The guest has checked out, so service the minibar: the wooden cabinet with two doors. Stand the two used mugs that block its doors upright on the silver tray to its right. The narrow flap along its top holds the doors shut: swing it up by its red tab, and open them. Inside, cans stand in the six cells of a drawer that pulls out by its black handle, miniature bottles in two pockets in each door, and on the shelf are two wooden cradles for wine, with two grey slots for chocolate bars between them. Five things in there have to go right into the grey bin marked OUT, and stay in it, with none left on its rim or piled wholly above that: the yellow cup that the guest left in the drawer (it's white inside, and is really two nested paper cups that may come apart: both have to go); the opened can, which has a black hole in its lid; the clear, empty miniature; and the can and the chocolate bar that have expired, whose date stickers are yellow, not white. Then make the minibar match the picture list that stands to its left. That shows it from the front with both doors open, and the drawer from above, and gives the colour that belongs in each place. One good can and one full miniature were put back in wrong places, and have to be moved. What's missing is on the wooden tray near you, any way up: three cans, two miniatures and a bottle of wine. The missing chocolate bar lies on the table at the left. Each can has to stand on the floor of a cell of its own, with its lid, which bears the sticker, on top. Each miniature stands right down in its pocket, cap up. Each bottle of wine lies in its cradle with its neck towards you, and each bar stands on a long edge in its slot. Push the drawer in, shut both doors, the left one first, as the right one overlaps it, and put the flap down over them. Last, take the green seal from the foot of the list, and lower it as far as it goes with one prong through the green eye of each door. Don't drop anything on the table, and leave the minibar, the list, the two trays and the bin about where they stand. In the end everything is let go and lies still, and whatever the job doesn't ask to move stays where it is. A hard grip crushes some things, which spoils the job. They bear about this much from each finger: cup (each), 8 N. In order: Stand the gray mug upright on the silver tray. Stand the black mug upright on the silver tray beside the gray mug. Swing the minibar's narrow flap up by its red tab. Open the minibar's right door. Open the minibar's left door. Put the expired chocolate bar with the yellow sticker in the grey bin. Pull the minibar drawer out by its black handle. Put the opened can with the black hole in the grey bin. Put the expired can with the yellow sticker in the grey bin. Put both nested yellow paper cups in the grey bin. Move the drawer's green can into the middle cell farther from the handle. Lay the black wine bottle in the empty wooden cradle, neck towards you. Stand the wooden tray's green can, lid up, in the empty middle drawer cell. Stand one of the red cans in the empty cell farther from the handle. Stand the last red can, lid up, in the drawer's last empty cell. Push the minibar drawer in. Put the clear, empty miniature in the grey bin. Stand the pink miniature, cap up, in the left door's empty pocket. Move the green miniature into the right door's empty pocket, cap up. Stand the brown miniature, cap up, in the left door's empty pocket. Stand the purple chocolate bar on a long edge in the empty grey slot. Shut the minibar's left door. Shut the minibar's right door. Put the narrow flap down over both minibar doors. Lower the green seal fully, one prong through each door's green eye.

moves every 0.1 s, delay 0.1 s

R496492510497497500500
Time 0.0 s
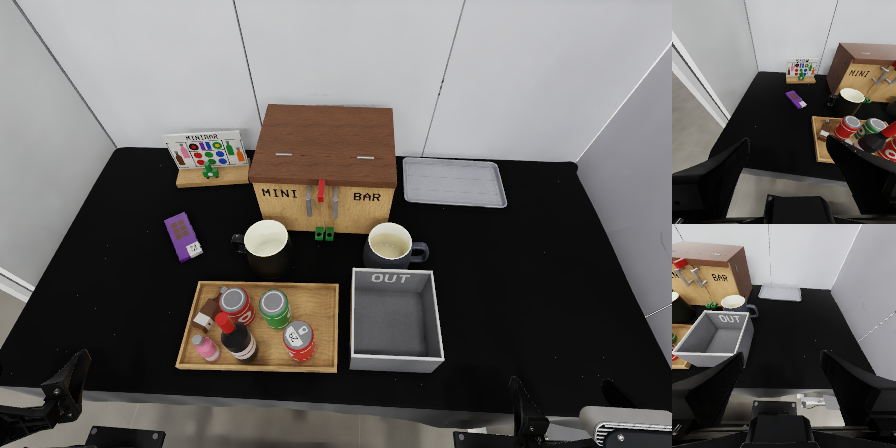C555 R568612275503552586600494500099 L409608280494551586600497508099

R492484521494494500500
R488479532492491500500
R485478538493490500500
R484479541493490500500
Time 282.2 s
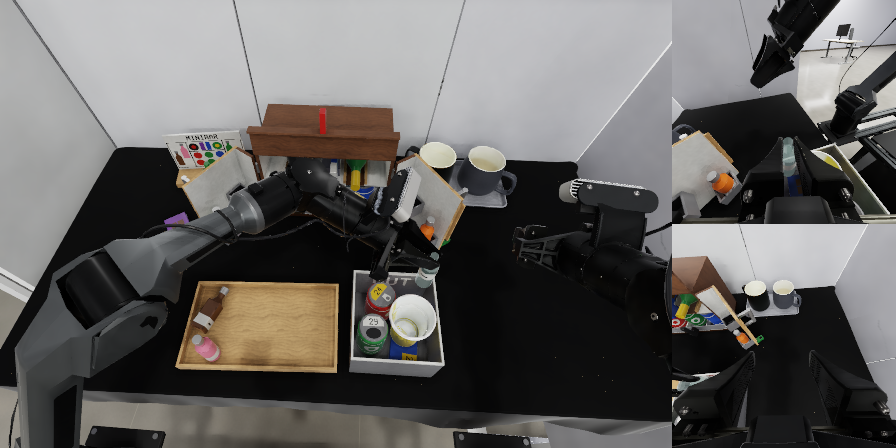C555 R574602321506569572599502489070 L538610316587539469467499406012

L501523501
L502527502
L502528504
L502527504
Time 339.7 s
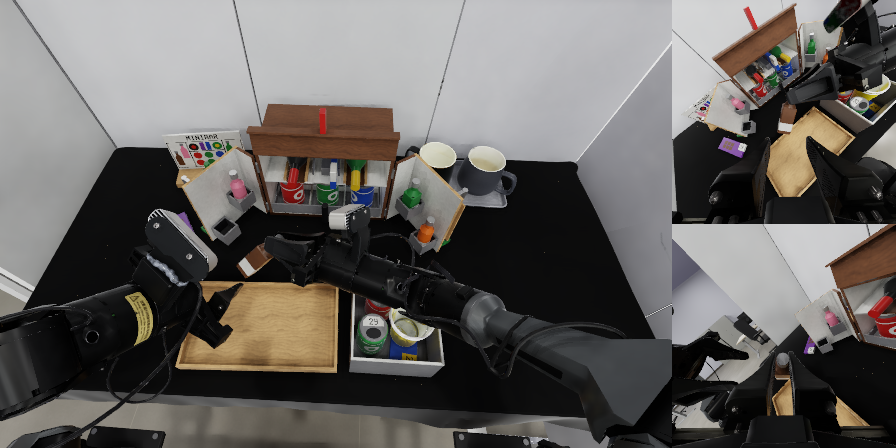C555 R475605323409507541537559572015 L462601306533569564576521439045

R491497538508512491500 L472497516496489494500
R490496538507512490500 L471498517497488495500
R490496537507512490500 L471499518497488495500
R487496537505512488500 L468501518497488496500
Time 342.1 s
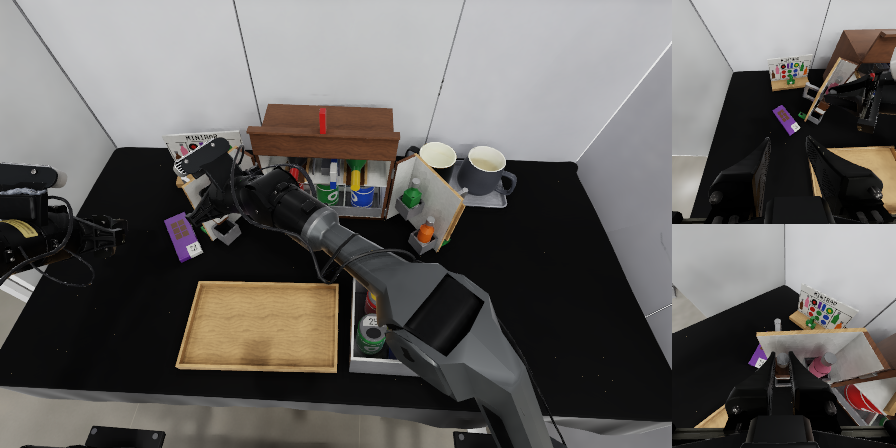C555 R440619355434558548559502581015 L415602326503572570600500496045

R498511499501498498500
R498512499500498498500
R499511500
R499510499
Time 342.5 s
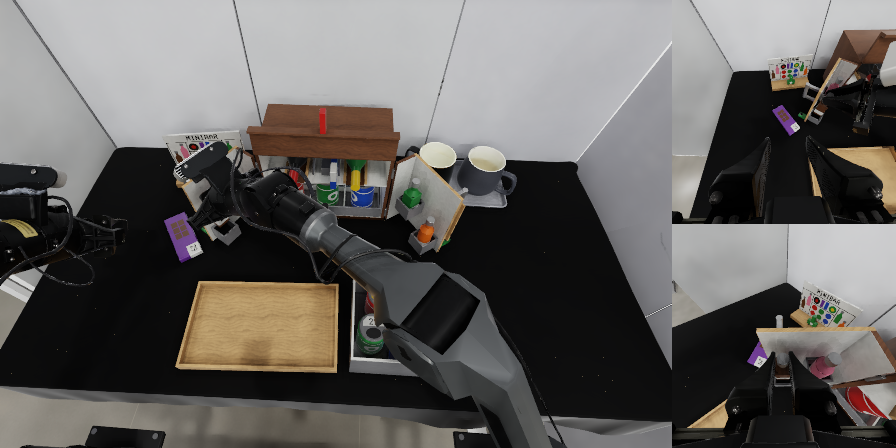C555 R440621355434559547557500582015 L415602327503572570600499496045

R500508499
R500506499
R500505499
R500505500
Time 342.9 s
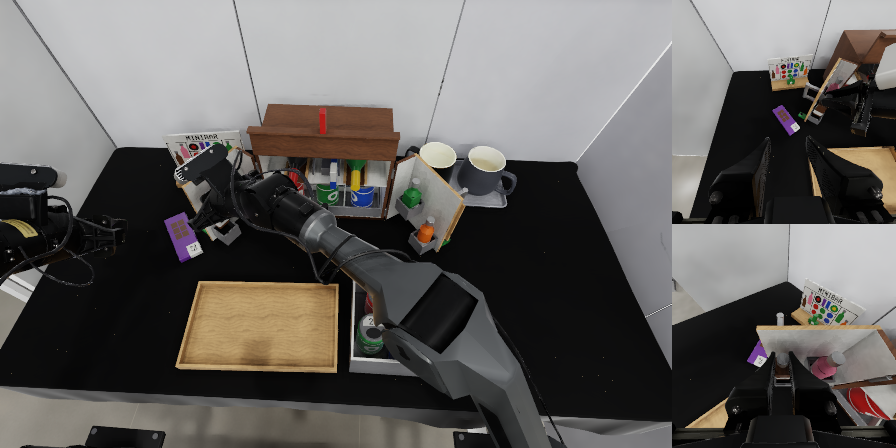C555 R440622355434559546557500582015 L415602327503572570600499496045

R500505500
R500505500
R500503499
hold
hold
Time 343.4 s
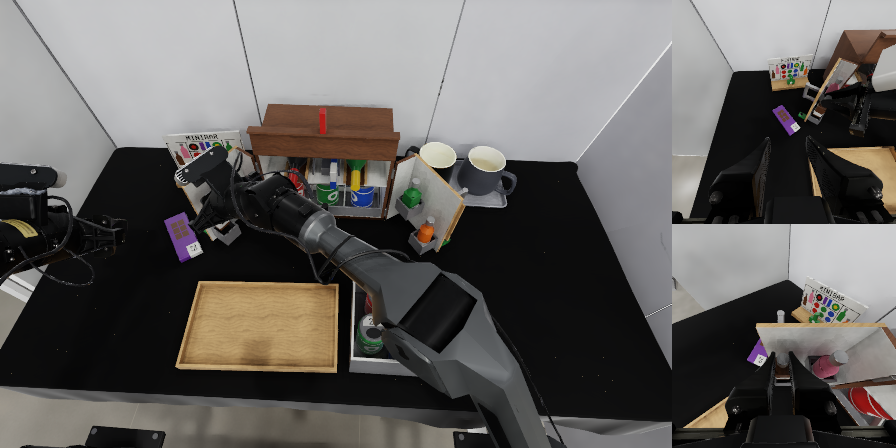C555 R440624355434559546557500582015 L415602327503572570600499496045

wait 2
R500503500501500499500
R500506500
R501511500
R500514500
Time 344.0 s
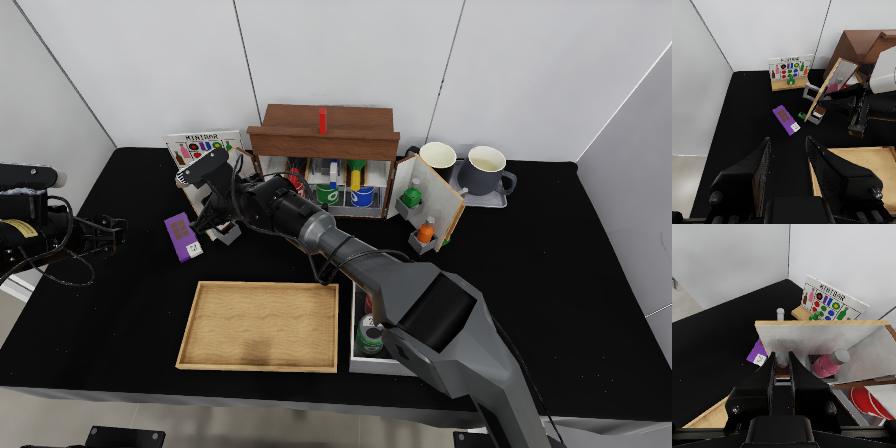C555 R440625355434560546557500582015 L415602327503572570600499496045

R500514500
R500512500
R500510500
R500509500
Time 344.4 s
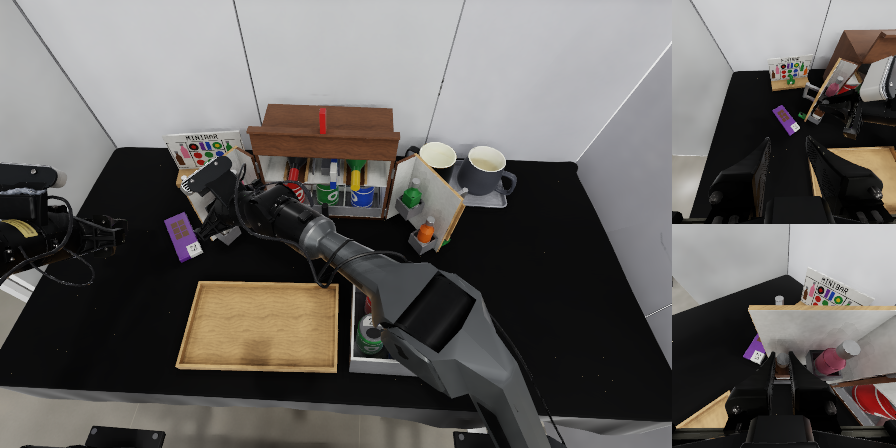C555 R440629355434560546557499582015 L415602327503572570600499496045

R500509500
R499509500
R499507500
R500504500
